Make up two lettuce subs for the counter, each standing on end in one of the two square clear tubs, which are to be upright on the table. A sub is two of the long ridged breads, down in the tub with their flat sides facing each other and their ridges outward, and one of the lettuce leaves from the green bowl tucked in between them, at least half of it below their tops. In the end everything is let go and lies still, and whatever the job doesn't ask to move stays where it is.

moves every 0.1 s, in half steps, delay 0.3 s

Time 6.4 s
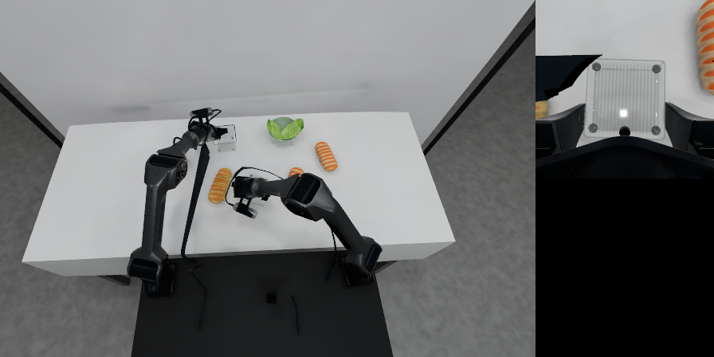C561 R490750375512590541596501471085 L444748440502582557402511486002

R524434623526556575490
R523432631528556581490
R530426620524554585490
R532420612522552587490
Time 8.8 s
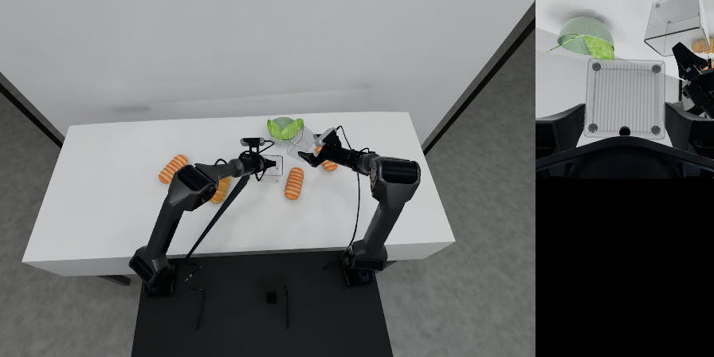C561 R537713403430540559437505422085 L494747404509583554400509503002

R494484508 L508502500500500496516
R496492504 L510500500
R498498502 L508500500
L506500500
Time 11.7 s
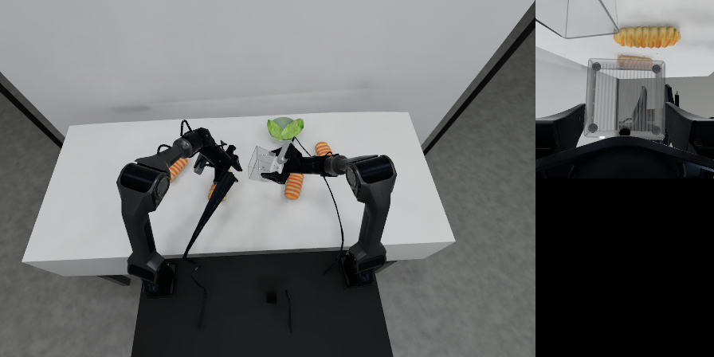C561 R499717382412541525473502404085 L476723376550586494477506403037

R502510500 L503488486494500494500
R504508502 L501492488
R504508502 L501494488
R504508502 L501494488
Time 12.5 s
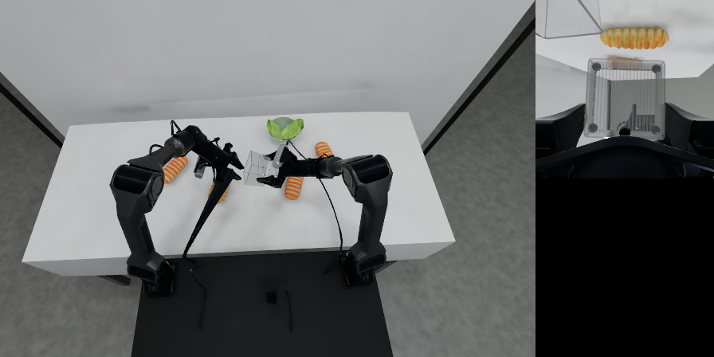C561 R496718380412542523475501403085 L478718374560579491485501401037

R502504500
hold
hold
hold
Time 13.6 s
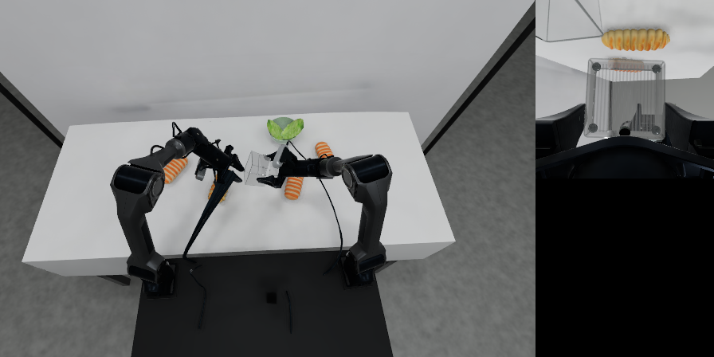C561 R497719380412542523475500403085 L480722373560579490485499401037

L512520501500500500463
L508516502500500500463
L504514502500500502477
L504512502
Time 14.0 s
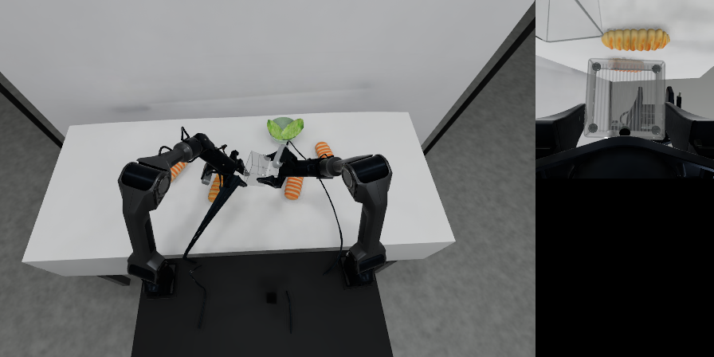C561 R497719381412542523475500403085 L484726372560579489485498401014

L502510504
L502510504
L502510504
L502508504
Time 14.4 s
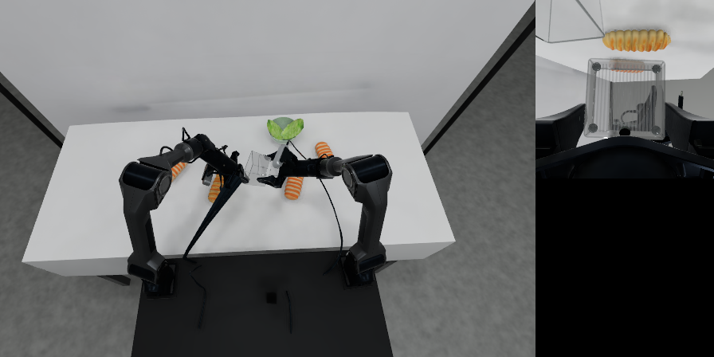C561 R497719381413543523474500403085 L484726372560579489485498401002

R498496498 L502506502
R498494498 L502504502
R498494500
R498492500
R496492500
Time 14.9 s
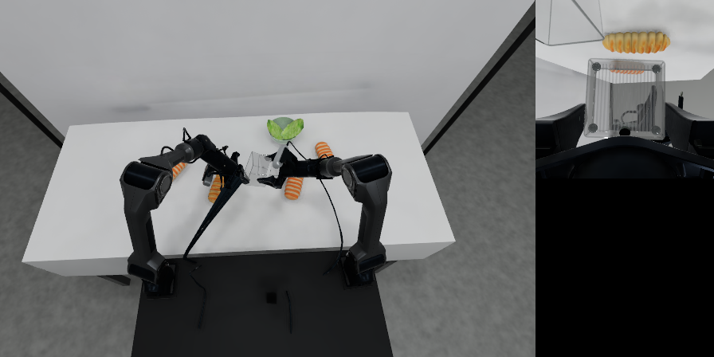C561 R497720381413543523474500403085 L484727372560579489485497401002

R496494498
R496494498
R496494498500500502516
R496494498500500502516
R498494500500500500511
R504506504 L500488500
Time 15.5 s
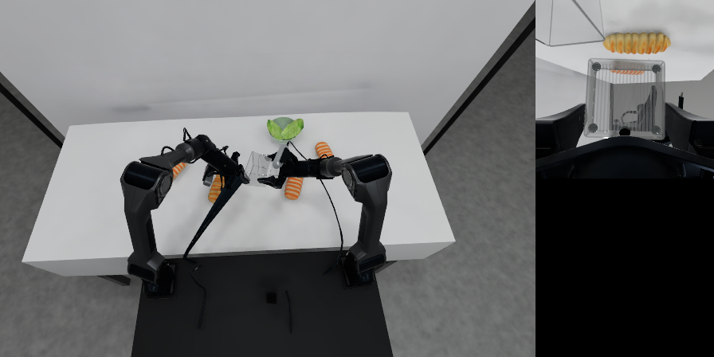C561 R497719380412542523475500403093 L484728372559580489484498401002

R506510506 L500486500
R506512506 L500488500
R506510504 L500488500
R504508504 L500488500
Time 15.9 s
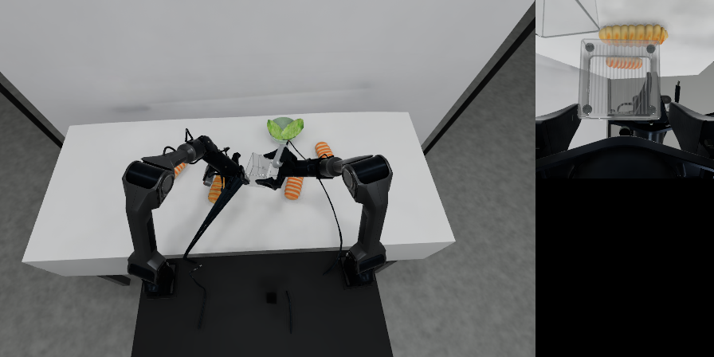C561 R496718380412541522475500403099 L484729372558581490484499401002

R532492496 L502490502
R561474487 L502494502
R586454504508516496500
R593442523514528493500
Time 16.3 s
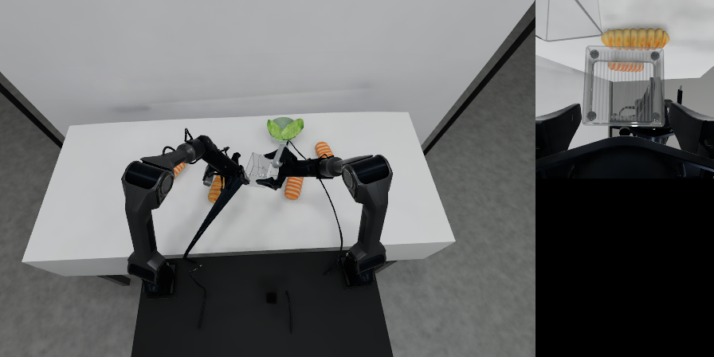C561 R498717380413543524474501404099 L484728372559580489484498401002

R599430553523552487500 L518512507520506501498
R608424575527572483500 L535524516542514504498
R629424569521586483500 L549528522568524509498
R646426553515590485500 L553528527581528516498
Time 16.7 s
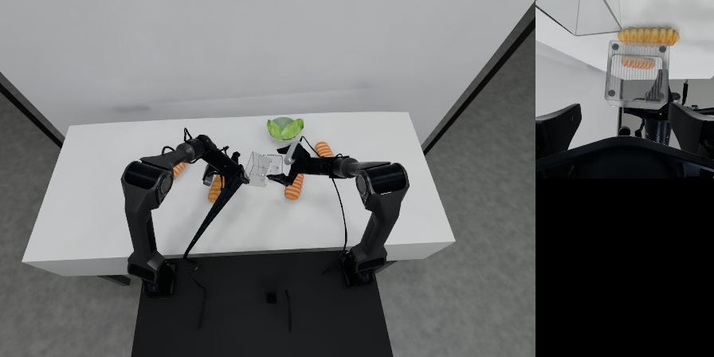C561 R510708383418543538462509408099 L484728372559580490484499401002

R649442517503586488500 L547514528589530520498
R647456489494580492500 L537500530593530527498
R620478468486564497500 L523486527592528533498
R594494459484550501500 L513478525590526539498
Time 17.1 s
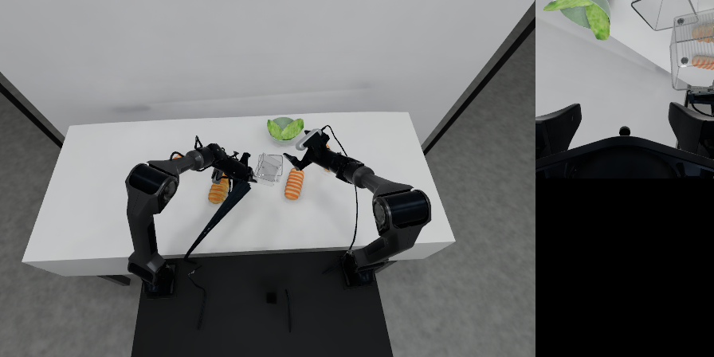C561 R532694394450542576425524438099 L493731376555582513469535412002

R554506469488528501500 L497480518586524546498
R525510481492512500500 L485482511583524554498
R506510492 L466502500577524568498
R500508496 L450516492570522576498
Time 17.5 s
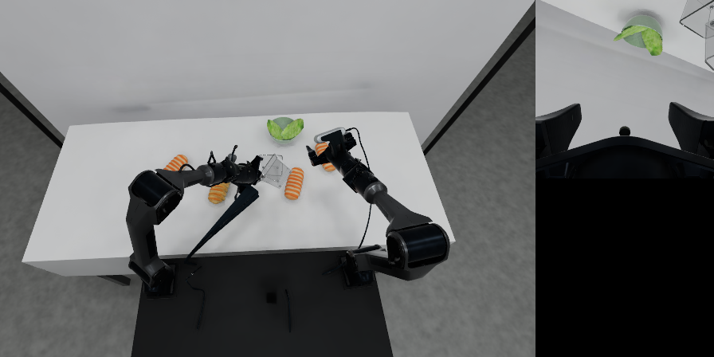C561 R549690389477547585409521464099 L498728379544576548445565448002

R500506496 L433536481558520583498
R500506496 L423550474552522589498
R500506496 L419560472542520588498
R500504498 L419560472534518584498
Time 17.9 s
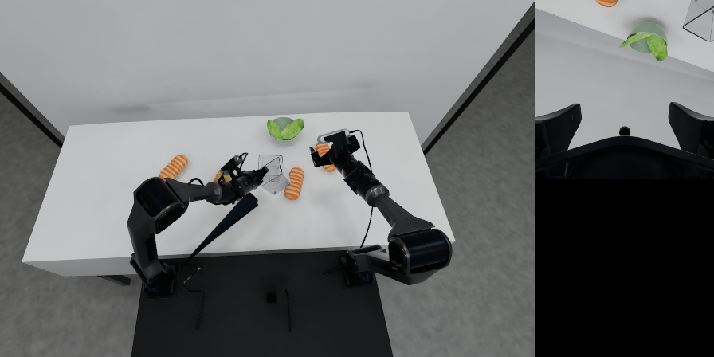C561 R550690389478548585409520465099 L492730377525568569417552479002

R500500498 L441558481525514561498
L461560488518510541498
L476550495511506523498
L488536499509504512498
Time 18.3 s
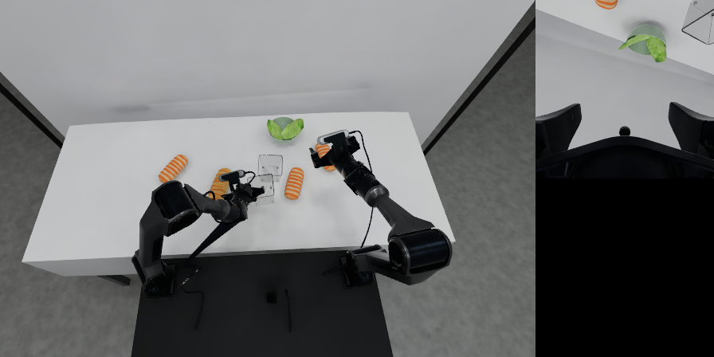C561 R550691388478549585409521464099 L482739372507564577402520492002

L494518502508504506498
L496506502508504504498
L496504500506504504522
L494504498506504506522
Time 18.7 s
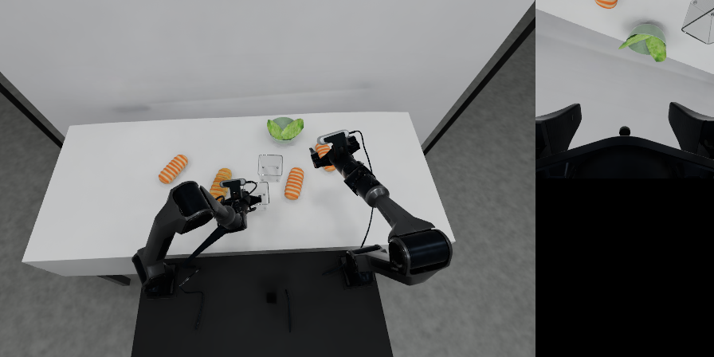C561 R550691388478548585409521464099 L480745372503562578401513494002

L494504498506504506516
L494504498504504506500
L494504498502502506500
L494504498
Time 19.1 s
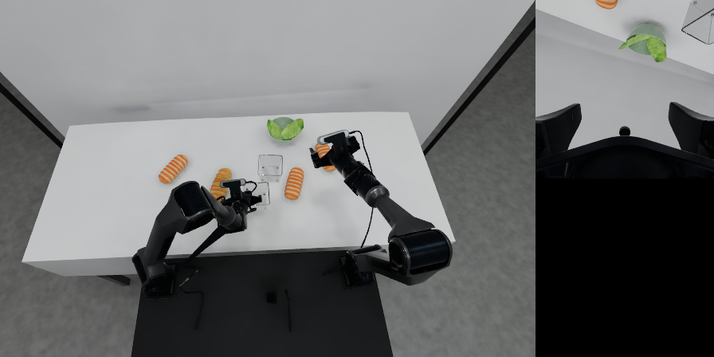C561 R550691388478548585409521464099 L480745372504561579401514494023

L496504498
L496502498
hold
hold
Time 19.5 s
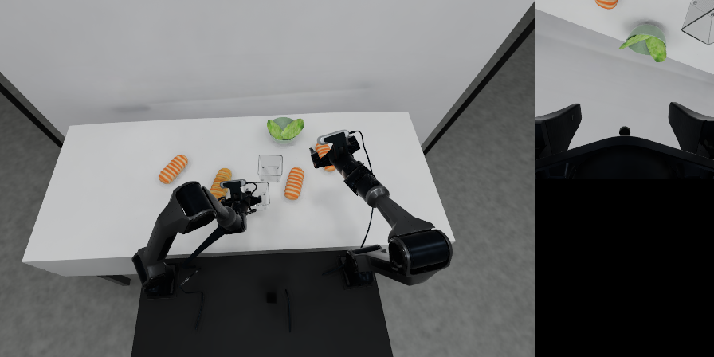C561 R550691388478548585409521464099 L479746372504560580401512495023

hold
hold
R484510501498498506500 L499472482
R468518502495498512500 L498444462
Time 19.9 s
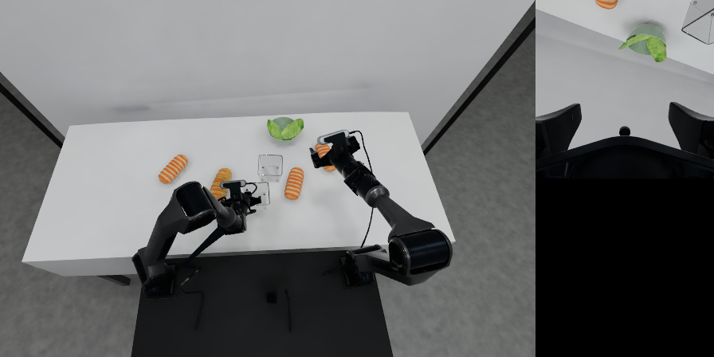C561 R550691388478548585409521464099 L479746372503560580401512495023

R446532505491496520500 L499422490508504496500
R432540507489496525500 L499416530512508493500
R422548506486496531500 L492430590520516491540
R418552504484498533500 L481440631524522493540
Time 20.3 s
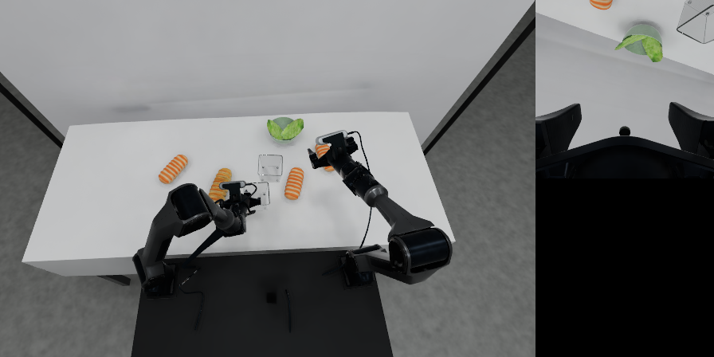C561 R544694388473550582409514462099 L479738369504559581401512497023

R420560502484504531500 L463454648524528495540
R422564502482508531500 L454458652524532493532
R434570499483514525500 L431472637520534499519
R442574497483516521500 L414484620516536503507
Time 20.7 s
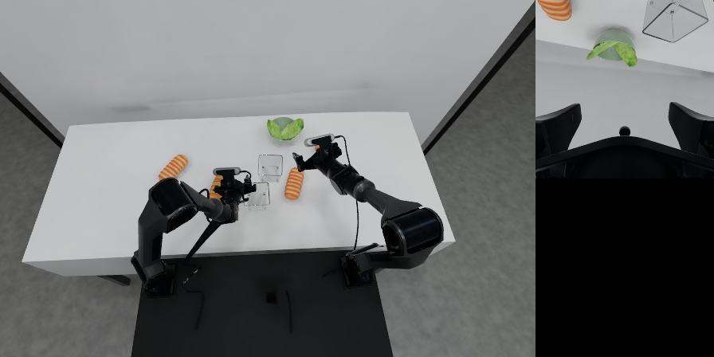C561 R531703388464553577408494461099 L473729389514548587401513509075

R452580494485520513500 L389500591508536508500
R464586490486524509500 L374512570501536512500
R481590485488528501500 L362526537495534516500
R493592482488530495500 L353536515491530518500
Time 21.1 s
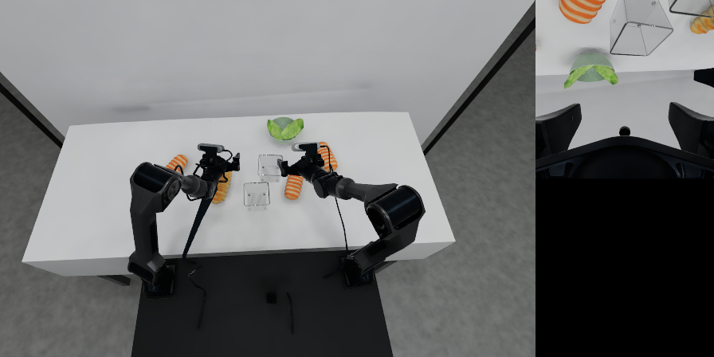C561 R520716385464558573407480470099 L456728408529541586404510527087

R509592476491532490500 L350546489485526519500
R519590473491532484500 L351552473483524519500
R532582470495530480500 L354554453479520519500
R538574468495528476500 L357556441477518519500
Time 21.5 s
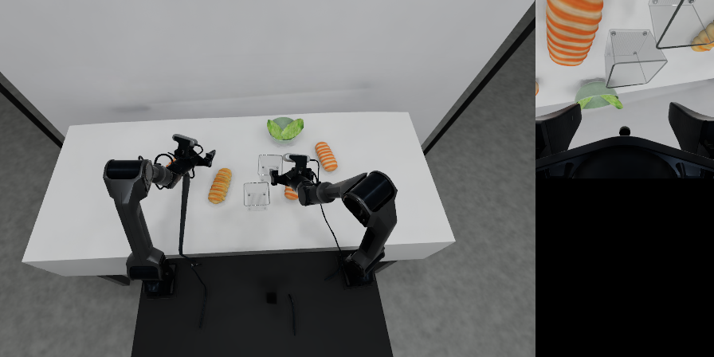C561 R517729382473563573404479483099 L434733410537547580409504540087

R541560472499524476500 L369554431477514519500
R543550472499522474500 L379550430477512517500
R539538478501518478500 L403540439481508515500
R537530482501514480500 L420532452485506511500
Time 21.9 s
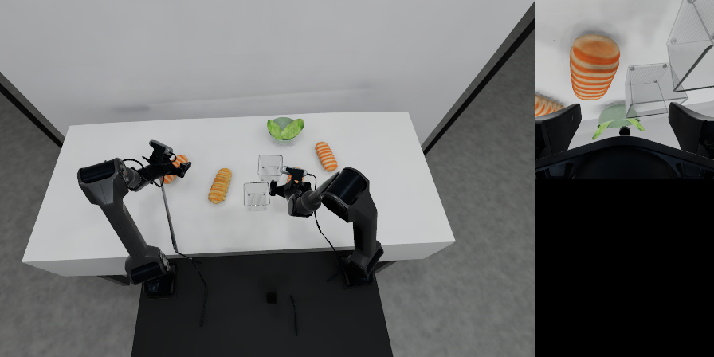C561 R521742376491568572401488499099 L411741401541559570413501550087

R526518491501510486500 L449518473492502510500
R518508497502506490500 L468508490496500506500
R514504501502502492500 L482502501
R510502502502502494500 L484500505
